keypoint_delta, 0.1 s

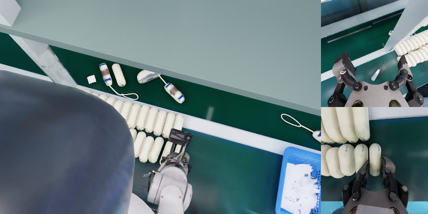R 59 929 104, 14 87 47, 95 0 -30, 29. L -470 730 355, 51 57 65, 79 -1 -61, 121. Camera 961, 0 96 29, 100 0 0

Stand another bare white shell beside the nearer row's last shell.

R500500500490500506513500498
